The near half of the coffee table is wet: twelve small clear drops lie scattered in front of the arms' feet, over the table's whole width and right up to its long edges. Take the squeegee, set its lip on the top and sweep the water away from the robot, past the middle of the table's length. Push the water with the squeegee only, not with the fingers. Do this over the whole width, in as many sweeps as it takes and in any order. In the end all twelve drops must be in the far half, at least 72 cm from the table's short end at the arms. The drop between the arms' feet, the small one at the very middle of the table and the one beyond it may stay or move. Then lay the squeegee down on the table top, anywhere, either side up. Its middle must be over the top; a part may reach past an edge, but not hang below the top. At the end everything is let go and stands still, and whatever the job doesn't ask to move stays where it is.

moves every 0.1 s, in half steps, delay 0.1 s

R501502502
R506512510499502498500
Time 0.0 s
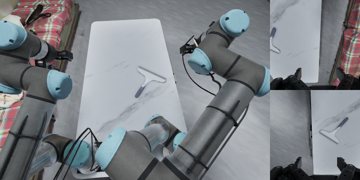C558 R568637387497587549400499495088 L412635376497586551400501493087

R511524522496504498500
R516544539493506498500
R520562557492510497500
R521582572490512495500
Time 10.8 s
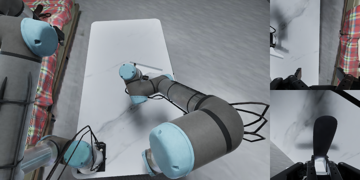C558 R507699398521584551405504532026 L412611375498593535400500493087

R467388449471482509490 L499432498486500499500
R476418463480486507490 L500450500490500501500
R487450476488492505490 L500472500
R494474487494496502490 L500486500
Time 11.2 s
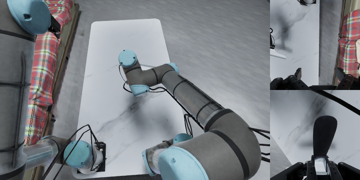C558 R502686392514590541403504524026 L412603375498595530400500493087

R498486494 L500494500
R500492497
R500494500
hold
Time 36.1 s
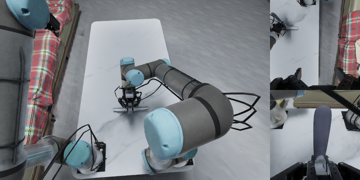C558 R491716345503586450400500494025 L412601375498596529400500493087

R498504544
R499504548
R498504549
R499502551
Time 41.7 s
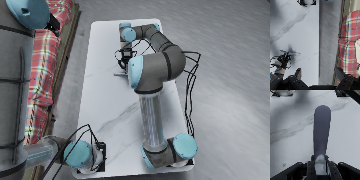C558 R486717420503586450400500494026 L412601375498596529400500493087

R500506545
R499506548
R499504551
R499504551
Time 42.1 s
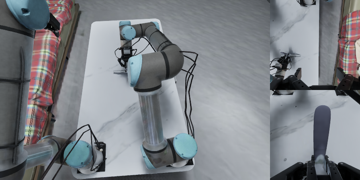C558 R486717425503586450400500494025 L412601375498596529400500493087

R501504550
R500506540
R501458528493500495490
R502410517488500492490
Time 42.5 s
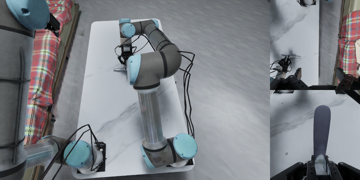C558 R486717430503586450400500494025 L412601375498596529400500493087

R502412509488500492490
R503430503489500494490
R503460500493500495490
R503482500
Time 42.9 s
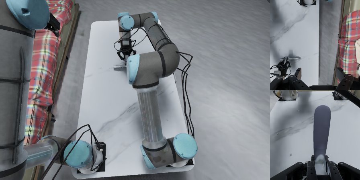C558 R486708432505584446400503494025 L412601375498596529400500493087

R501494502
hold
hold
hold
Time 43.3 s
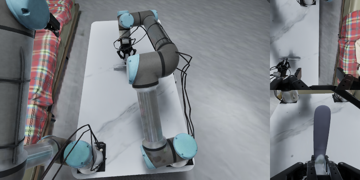C558 R486706432506583445400503494025 L412601375498596529400500493087

hold
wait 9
R507496496
R524492487
R549484474497500500490
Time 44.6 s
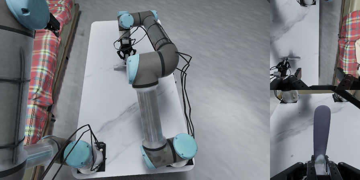C558 R486706432506583445400504494025 L412601375498596529400500493087

R580476454494500500490
R611470433492500497490
R640466408489500496490
R663462379486500493490
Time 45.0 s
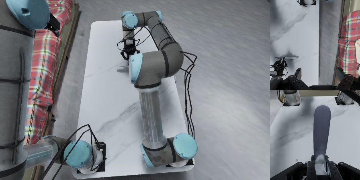C558 R494704427507582443400504494025 L412601375498596529400500493087

R679462349485500495490
R687466319482502494490
R644474351486502496490
R644480330485502498490
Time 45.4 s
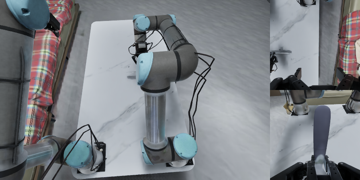C558 R515700411508578438400506494025 L412601375498596529400500493087

R640488307483500499490
R645494273480500499490
R612498312483500499490
R605504292482500500490
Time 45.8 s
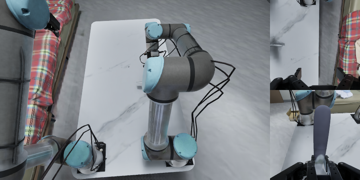C558 R532698388509574433400506494025 L412601375498596529400500493087

R595514277480500501490
R588522254479500503490
R566520302484500503490
R555528295484500503490
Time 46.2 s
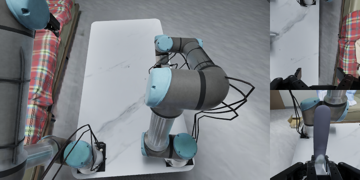C558 R544699362509568427400505493025 L412601375498596529400500493087

R544534297483500504490
R534540293483502504490
R524544296483502504490
R514542315486502505490
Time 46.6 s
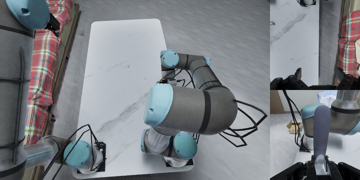C558 R550702338507563422400503493025 L412601375498596529400500493087

R508538347488500505490
R504530388490500504490
R501520428494500502490
R501512459
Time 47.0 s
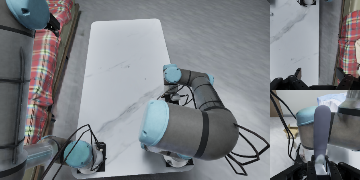C558 R551707319506559419400501493025 L412601375498596529400500493087

R500506479
R502502490
R502500496
hold
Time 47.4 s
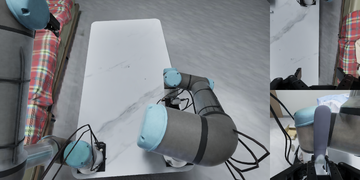C558 R551708315505558419400500494025 L412601375498596529400500493087

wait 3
R500506503
R498510504
R498514507504500502490
R499518508508500501490
R499518514515500502490
R499518520523500502490
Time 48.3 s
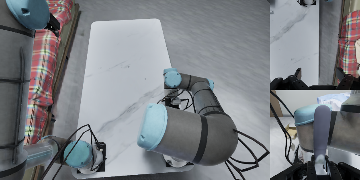C558 R551709315505559419400500493025 L412601375498596529400500493087

R498522528528500502490
R498526534534500502490
R497522530528500502490
R496518532520500501490
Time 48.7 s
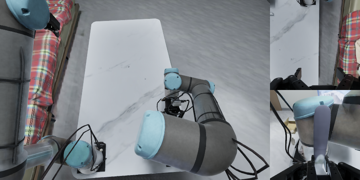C558 R551712318505567426400500493025 L412601375498596529400500493087

R496512538514500501490
R497510542508500501490
R495508546
R497506545
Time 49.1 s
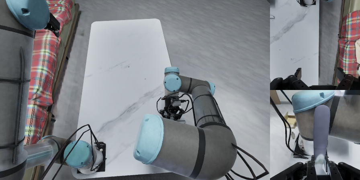C558 R551714321505572431400500493026 L412601375498596529400500493087

R497504545
R495504546
R497504548503500500490
R496504551
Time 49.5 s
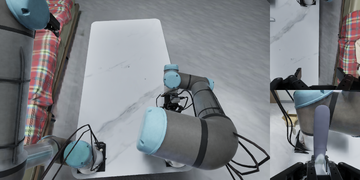C558 R550714327505573432400500493025 L412601375498596529400500493087

R496506551506500500490
R496506551
R495506552
R495506552506500500490
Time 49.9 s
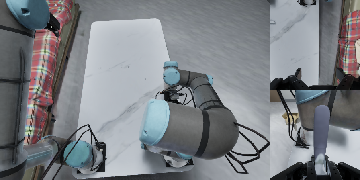C558 R550715333505574433400500493025 L412601375498596529400500493087

R495504552
R495504552
R497504548
R497504548
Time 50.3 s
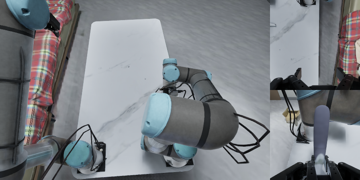C558 R550715339504575434400500493025 L412601375498596529400500493087

R497504548
R495504549
R495502552
R495502552
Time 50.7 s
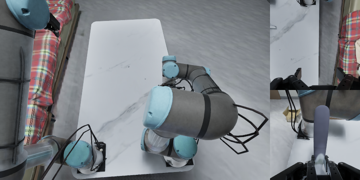C558 R549716345504575434400500493025 L412601375498596529400500493087

R495502552
R495502552
R495502549
R495502546
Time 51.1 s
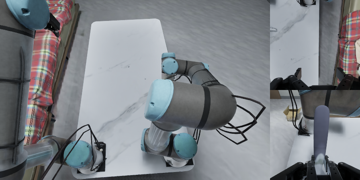C558 R549716351504575434400500493025 L412601375498596529400500493087

R495502546
R495502549
R495502549
R495502552
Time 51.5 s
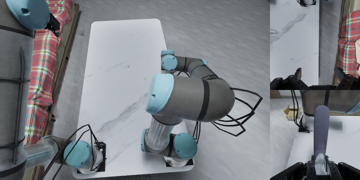C558 R549716356504575434400500493025 L412601375498596529400500493087

R495502552
R495502552
R494502548
R495502546
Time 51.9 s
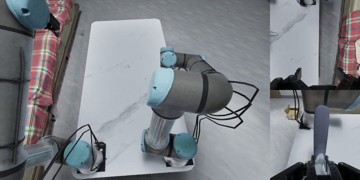C558 R548716362504575434400500493025 L412601375498596529400500493087

R495502546
R495502549
R495502549
R495502552
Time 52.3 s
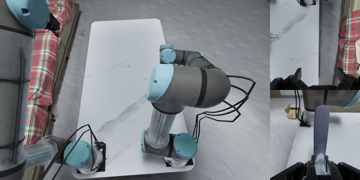C558 R548716368504575434400500493025 L412601375498596529400500493087

R495502552
R495502552
R494502548
R494502548
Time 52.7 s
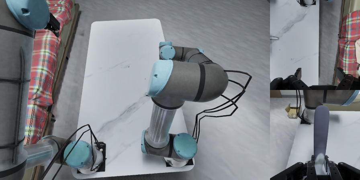C558 R548716374504575434400500493025 L412601375498596529400500493087

R494502548
R495502549
R495502549
R495502549
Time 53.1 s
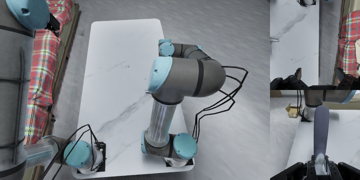C558 R547716379504575434400500493025 L412601375498596529400500493087

R494502551
R495504552
R494504548
R494504548
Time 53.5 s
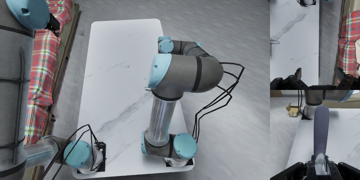C558 R547716385504575434400500493025 L412601375498596529400500493087

R494502548
R495502549
R495502549
R496502551
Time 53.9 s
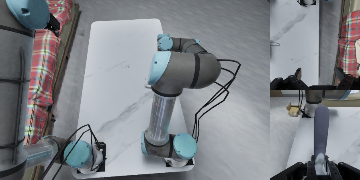C558 R546716391504575434400500493025 L412601375498596529400500493087

R495504552
R495504552
R494504548
R494504548
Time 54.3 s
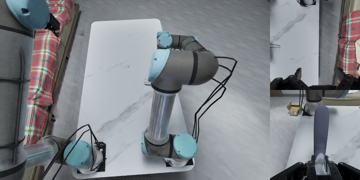C558 R546717397504575434400500493025 L412601375498596529400500493087

R494502548
R494502548
R495502549
R495502549
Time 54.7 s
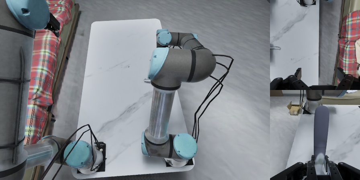C558 R546717402504575434400500493025 L412601375498596529400500493087

R494504551
R494504551
R494504548
R494504548
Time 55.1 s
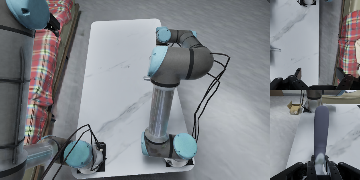C558 R545717408504575434400500493025 L412601375498596529400500493087

R494504548
R495504549
R495504549
R494504551
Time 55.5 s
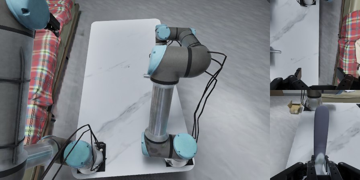C558 R545717414504575434400500493025 L412601375498596529400500493087

R494504551
R494504551
R494504548
R494504545
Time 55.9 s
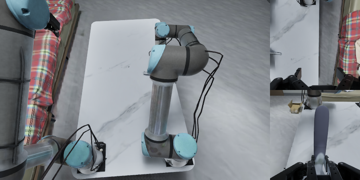C558 R545717420504575434400500493025 L412601375498596529400500493087

R496502541
R495502536
R495502534
R495504531
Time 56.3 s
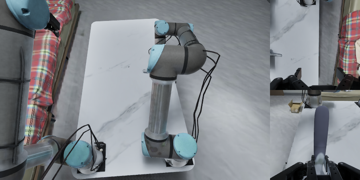C558 R544717425504575434400500493025 L412601375498596529400500493087

R495504528
R495504525
R495504525
R496504522
